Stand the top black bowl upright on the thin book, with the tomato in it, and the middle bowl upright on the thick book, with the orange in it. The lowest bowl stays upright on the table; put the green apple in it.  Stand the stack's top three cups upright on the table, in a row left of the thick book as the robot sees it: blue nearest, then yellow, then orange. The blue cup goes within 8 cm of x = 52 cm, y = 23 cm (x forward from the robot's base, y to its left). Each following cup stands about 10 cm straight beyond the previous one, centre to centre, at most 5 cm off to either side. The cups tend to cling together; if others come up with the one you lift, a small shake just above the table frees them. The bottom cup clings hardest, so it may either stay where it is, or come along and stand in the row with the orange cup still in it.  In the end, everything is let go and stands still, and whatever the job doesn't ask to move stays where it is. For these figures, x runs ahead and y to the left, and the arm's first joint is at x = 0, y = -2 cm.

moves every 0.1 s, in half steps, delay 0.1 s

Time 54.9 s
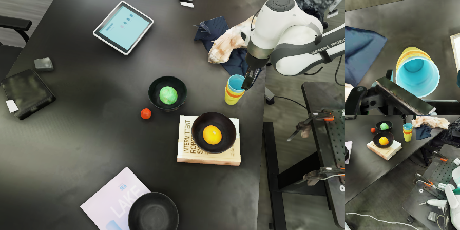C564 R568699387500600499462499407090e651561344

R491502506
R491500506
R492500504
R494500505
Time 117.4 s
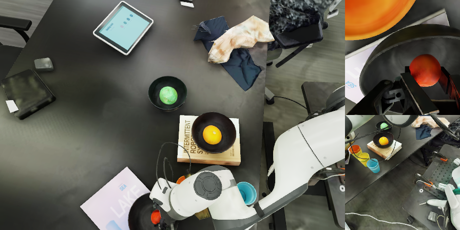C564 R482731265458589484531498405043e614633310

R486500492504496505490
R489492492504496505490
R495492494505498504490
R498496493
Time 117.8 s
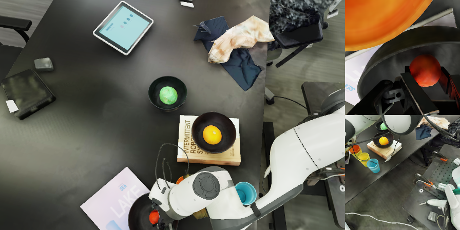C564 R480732265456588484531498405043e614638310

R499496494
R499498494
R499498494
R499498494
R499496494
R499496494
R500498493
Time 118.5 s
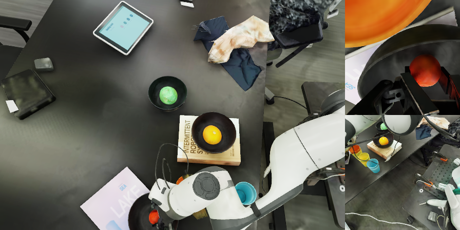C564 R480732265456588484532499405043e614638310

R500498493
R500498493
R502498494
R502498494
R502498494
R502498494
R502498494
R502498494
R502498494
R502498494
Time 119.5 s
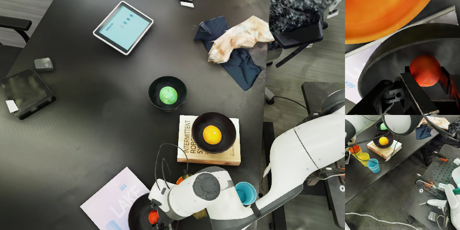C564 R480731265455588485532500405043e614638310

R502500494
hold
hold
hold
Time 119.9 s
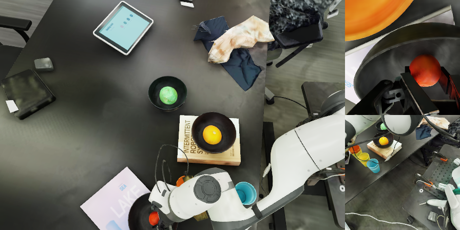C564 R480731264456588485532500405043e614638310

hold
R500500503500500500516
R500498503500500500516
R500498503500500500516
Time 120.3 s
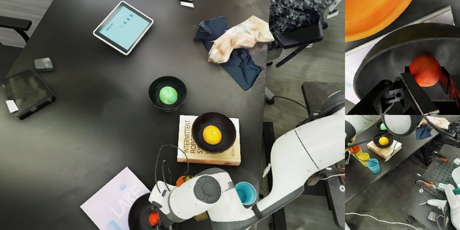C564 R480731264456588485532500405049e614639310

R500496503500500500510
R504490505
R506486505
R514470508
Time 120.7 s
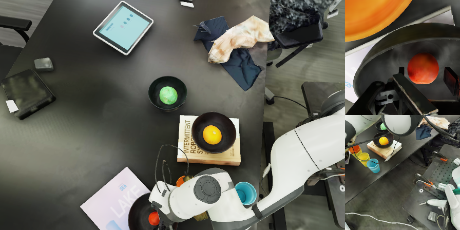C564 R480731264456588485532500405059e614637310

R522454511
R539426514
R554404518
R576378519
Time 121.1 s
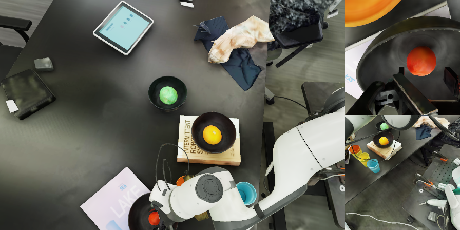C564 R481725264454588484532500405059e614629310

R599360518
R610358516502500497530
R616364518504500495530
R607394524504500495528
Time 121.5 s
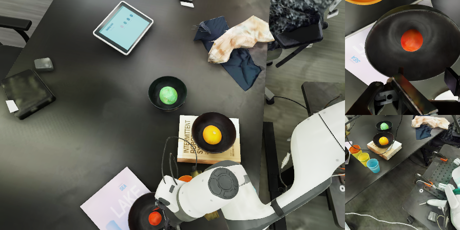C564 R488705262455588484533500405070e618608310

R593422526502500497519
R571456528501502498510
R554480525
R540492520
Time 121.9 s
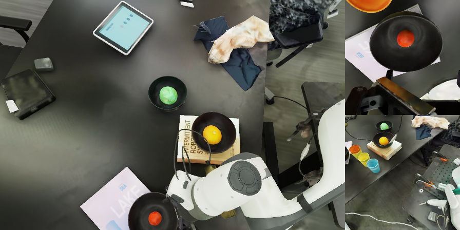C564 R495696264456589485532500405089e623595311

R531496515
R525494513
R522490511
R522488511
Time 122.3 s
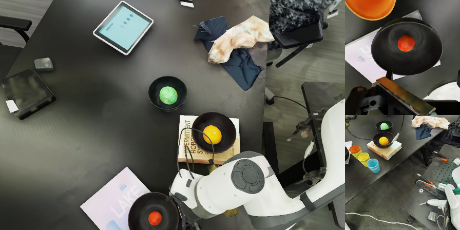C564 R496696264456588485532500405089e624593312

R524494511
R524500511
R524504511
R523506509
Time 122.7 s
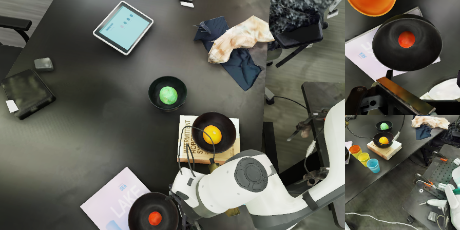C564 R496695264455588485532500405089e624592312

R523508509
R523508509
R521506508
R521506508
R521506508
R521506508
R521506508
R521506508
R517504507
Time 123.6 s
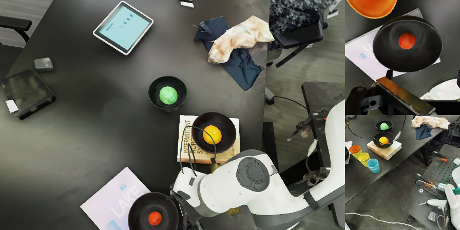C564 R498695265455588485532500405089e625591312

R512502504
R506502502
R504502501
R502504501
